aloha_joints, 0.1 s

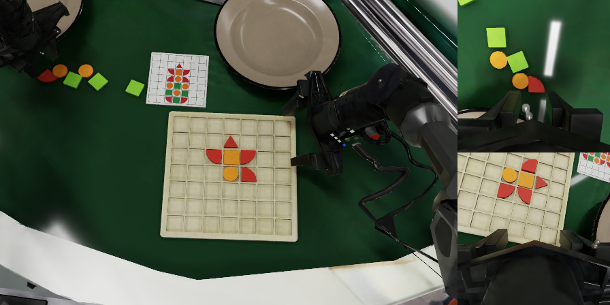R joints 13 115 -73 36 52 63, 359 -107 53, 2 48 -88, 94 28 17, 72. L joints 6 125 -98 -2 68 -48, 431 334 52, 4 -3 -100, -82 57 -5, 31. Camera -7 -1 865, 37 0 -93, 12 -99 5
[0.101, 2.179, -1.704, -0.042, 1.193, -0.842, 0.38, 0.220, 2.009, -1.278, 0.633, 0.909, 1.091, 0.85]

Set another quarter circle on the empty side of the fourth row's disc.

[0.110, 2.164, -1.702, -0.011, 1.160, -0.833, 0.37, 0.193, 2.037, -1.304, 0.672, 0.941, 1.259, 0.91]
